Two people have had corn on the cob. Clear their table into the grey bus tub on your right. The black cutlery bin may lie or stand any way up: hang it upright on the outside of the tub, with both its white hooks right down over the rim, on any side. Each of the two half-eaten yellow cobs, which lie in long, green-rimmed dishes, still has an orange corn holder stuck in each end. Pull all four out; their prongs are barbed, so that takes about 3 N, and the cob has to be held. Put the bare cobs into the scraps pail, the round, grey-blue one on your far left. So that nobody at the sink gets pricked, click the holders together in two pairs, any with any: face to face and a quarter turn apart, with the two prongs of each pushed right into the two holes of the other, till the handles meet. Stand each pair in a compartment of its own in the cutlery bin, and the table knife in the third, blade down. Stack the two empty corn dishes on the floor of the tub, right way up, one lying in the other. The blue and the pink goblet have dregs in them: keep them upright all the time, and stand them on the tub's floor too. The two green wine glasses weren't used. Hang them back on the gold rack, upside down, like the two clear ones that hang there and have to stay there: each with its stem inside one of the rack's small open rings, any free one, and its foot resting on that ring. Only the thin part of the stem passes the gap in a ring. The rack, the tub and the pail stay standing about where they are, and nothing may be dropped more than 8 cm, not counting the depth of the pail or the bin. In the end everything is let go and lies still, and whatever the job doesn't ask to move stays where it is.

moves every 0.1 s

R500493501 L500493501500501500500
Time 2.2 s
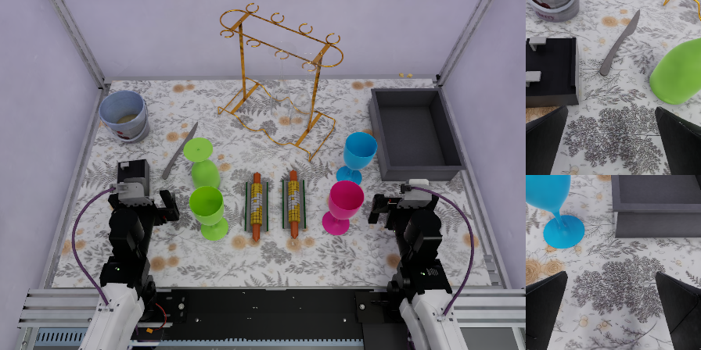C560 R582713360503525597600495499090 L430713359497522598600492505091

R500486501 L500486502500502500500
R500464503 L499466505501505500500
R500441506 L499444509503509501500
R499422509503499500500 L501427513505513501500
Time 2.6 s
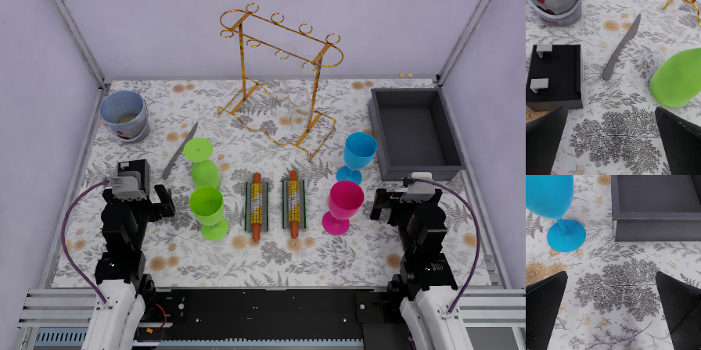C560 R582704360503526596600495499090 L427706360498522597600491504091

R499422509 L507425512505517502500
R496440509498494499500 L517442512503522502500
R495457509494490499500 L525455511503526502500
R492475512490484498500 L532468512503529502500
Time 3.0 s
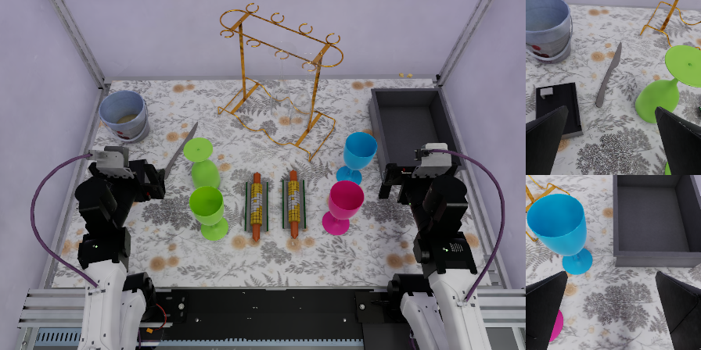C560 R582686364499528596600495503090 L429690365513520597599491489091

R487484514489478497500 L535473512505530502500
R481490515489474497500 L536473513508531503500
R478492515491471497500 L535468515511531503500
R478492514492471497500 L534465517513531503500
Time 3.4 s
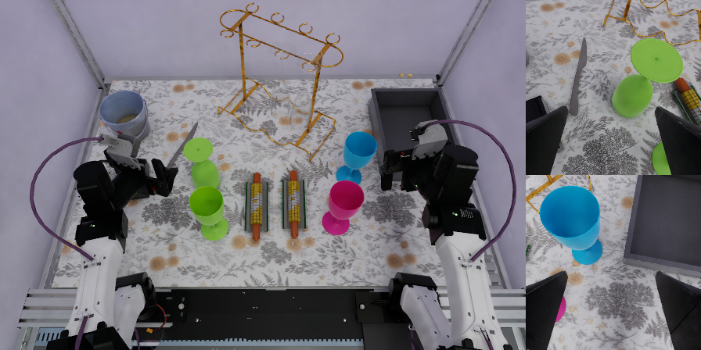C560 R579687370480543588597496524090 L438690369538524589592488464091

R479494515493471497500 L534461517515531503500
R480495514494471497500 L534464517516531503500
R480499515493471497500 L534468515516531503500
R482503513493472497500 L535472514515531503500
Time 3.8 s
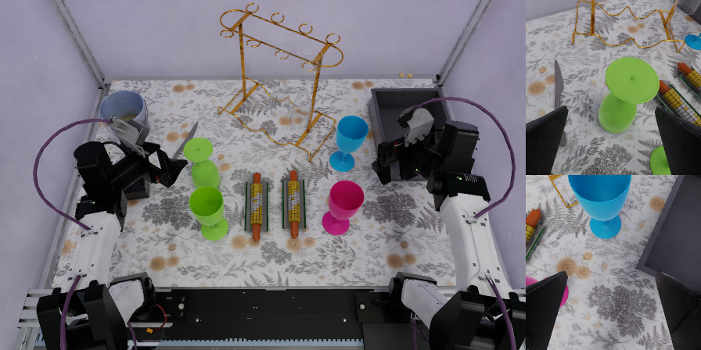C560 R574689376460553575588499548090 L445687375560519578580489441091

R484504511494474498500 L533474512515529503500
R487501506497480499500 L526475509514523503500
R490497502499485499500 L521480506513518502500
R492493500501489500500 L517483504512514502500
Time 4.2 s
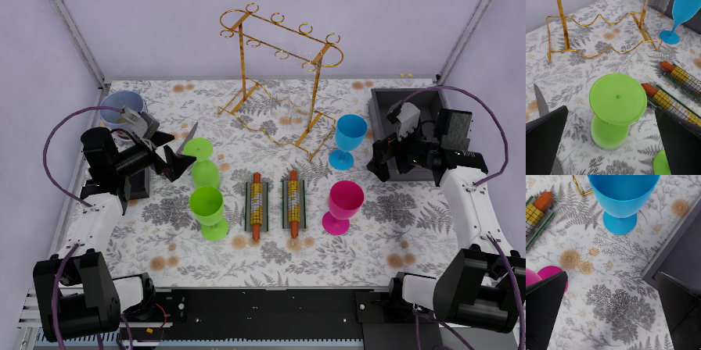C560 R571693378450559563578501562090 L451686378573516566568493427091

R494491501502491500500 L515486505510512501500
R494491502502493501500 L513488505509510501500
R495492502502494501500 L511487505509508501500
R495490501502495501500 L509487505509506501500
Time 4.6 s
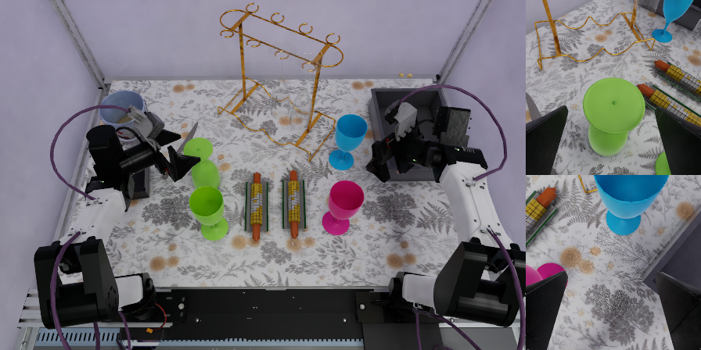C560 R571694378447560560576501566090 L454687379577515562563494422091

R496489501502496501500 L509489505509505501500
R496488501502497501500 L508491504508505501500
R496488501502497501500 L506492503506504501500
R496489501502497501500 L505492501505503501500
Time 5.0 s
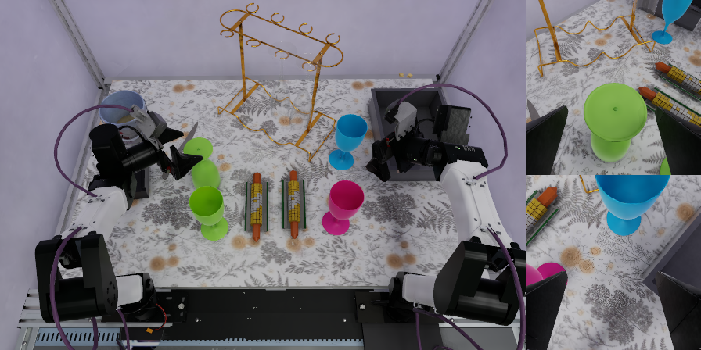C560 R570693379447560559575501566090 L455687381578513561562497421091

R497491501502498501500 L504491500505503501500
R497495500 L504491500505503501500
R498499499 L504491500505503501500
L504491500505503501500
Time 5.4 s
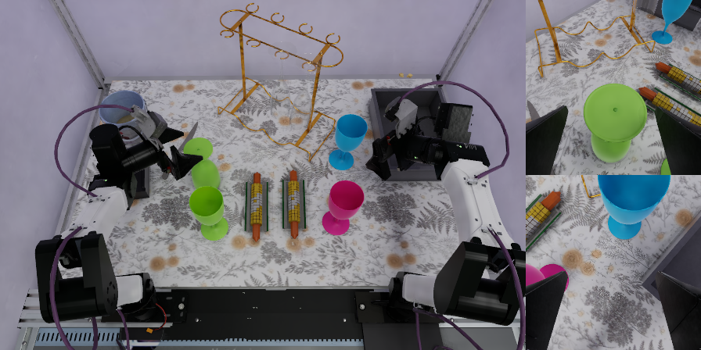C560 R570691379445559559574501568090 L455687381579513560561497421091

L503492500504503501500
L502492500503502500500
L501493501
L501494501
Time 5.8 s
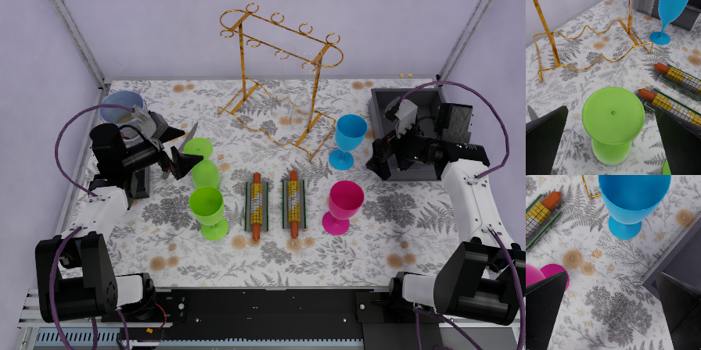C560 R570691379445559559574501568090 L456686381580512559559500420091

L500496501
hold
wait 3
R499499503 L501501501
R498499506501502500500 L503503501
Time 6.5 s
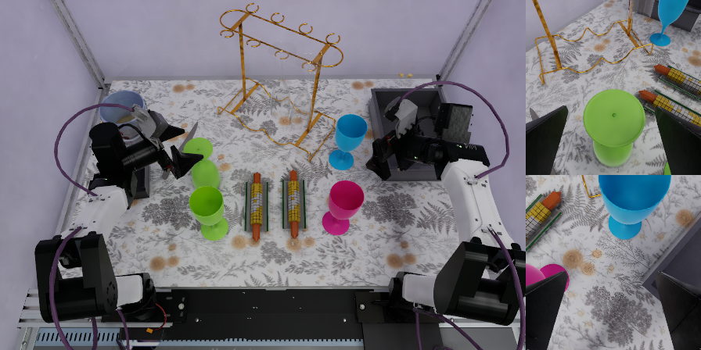C560 R570691379445559559574501568090 L456685381580511559559501419091

R494499516501506500500 L507507503
R491498524501509500500 L509511504
R492499524501509500500 L506513505
R496500526501510499500 L502516505498498500500
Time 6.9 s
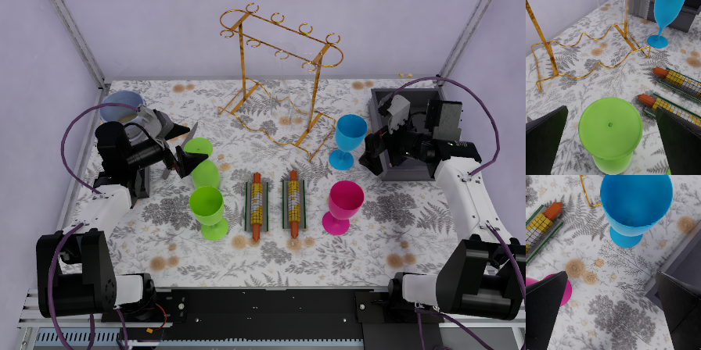C560 R566691381446558560575502566090 L459685381582510557557503418091

R500499525501511499500 L499517503497497500500
R499498525501510499500 L500519502497497500500
R499497523502509499500 L500520500496497500500
R500498519502508499500 L500520499495497499500
